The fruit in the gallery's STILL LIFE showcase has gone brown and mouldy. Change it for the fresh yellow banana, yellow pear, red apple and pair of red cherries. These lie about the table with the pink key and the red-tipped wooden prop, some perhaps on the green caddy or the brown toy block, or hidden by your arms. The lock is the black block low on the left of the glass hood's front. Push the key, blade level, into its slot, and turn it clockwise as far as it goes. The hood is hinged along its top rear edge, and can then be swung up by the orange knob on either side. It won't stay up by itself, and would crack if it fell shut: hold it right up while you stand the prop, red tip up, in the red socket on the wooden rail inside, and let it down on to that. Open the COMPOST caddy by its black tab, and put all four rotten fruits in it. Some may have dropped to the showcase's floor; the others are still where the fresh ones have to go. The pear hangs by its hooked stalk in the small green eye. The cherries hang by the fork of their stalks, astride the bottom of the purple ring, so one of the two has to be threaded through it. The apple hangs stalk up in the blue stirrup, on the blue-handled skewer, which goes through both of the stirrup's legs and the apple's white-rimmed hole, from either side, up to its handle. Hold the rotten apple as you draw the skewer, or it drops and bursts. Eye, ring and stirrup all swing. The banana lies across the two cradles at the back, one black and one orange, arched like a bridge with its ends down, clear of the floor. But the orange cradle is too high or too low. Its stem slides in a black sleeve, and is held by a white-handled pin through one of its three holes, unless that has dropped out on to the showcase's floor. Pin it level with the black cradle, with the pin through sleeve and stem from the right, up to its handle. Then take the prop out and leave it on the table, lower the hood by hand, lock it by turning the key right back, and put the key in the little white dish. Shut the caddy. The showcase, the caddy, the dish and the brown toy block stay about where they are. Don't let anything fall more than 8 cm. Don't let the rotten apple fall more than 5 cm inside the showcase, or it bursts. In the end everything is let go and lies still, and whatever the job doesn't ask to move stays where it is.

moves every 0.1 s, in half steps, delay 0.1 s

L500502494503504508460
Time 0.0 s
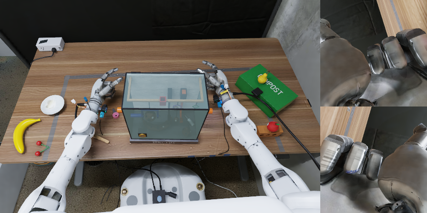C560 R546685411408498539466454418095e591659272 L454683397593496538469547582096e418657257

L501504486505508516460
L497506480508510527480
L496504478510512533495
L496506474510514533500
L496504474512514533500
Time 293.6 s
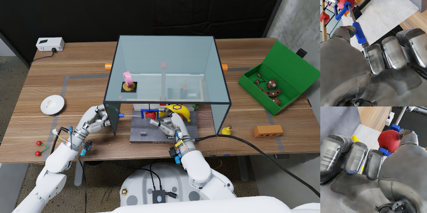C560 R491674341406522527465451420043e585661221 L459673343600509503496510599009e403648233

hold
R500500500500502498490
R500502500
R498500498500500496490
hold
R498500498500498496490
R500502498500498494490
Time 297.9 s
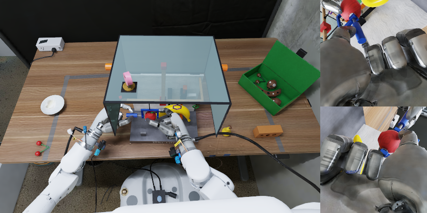C560 R490675340408530526462454420043e586662222 L473673342600509503496509599009e406651231

hold
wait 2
R500500500500500500529 L502500500
R500500500502500500529 L504502500
R500500500502500500524 L504502500
R502504500500500498505 L504500502
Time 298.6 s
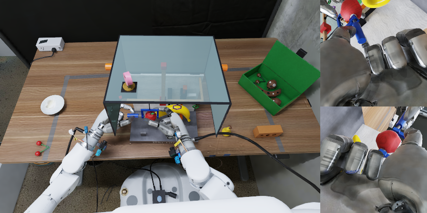C560 R490675340408530526462454419066e586662222 L474673342600509503496509599009e406651231

L508500503
L514500501
L512500501
L514502501
L514502501
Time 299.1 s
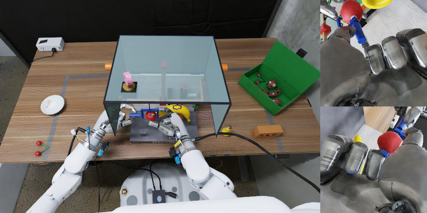C560 R490675340408530526462454420066e586662222 L476673343600509504495509599009e407651231

L514500499
L506500500
L506500498
L506500496
L506500496
L506500496
L506500496
L506500496
L504500496
L504500496
L506500496
L506500496
L504500496
L504500496
L504500496500502502518
L504500496500502502518
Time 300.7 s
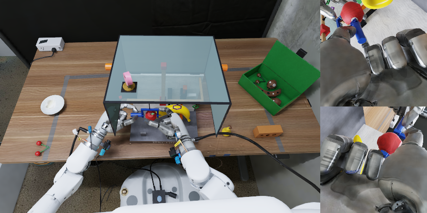C560 R490675340408530526462454420066e586662222 L477673343600509505495510599009e407652231

L504500496500502500513
L494502504
L496502504
L498500504
hold
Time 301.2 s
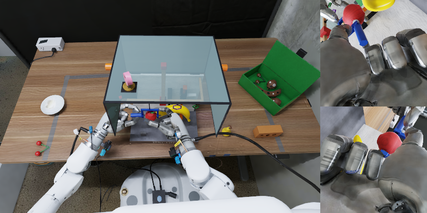C560 R490675340408530526462454420066e587661222 L478673343600509503496510599022e407651231

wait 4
R518494495500500500491 L488484503500498500511
R537490489500500500491 L477468506500498500511
R547492485 L472460504500500502505
R547496485 L474464502
R543500483500500494500 L466480496498498504500
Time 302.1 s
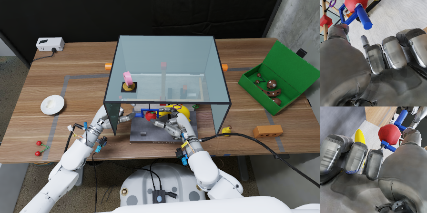C560 R497673338408530526462455419060e591659219 L473666345600508505494510599032e404648230

R539502483505498490500 L459492491495492508500
R529506482509496485500 L447516482491484511500
R525510482512496477500 L442532472489482513500
R517508483510496479500 L450542466487484513500
R515508483509494481500 L450542466487484513500
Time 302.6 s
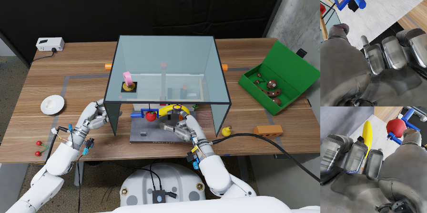C560 R505673335413541527459468415060e601652217 L459666343597517518480514597032e397639222

R517510483512494479500 L444540466487480513500e490462447
R519510485514496479500 L446540468487482513500e494466447
R519510487514496479500 L448540464487482511500
R517512485512494477500 L444540464487480513500
R517510487512494479500 L448536466487480511500
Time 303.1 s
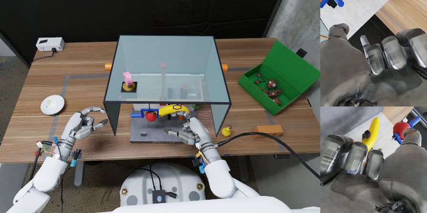C560 R510674332420552529458485411060e608648218 L445672339590528532462517591032e394631212

R519510487512494479500 L450538464485480511500
R521510487512494477500 L446538464485480513500
R519510489512494479500 L450534466487482511500
R521510491514494479500 L450536466487482511500
R523512492514494477500 L444534468487478513500
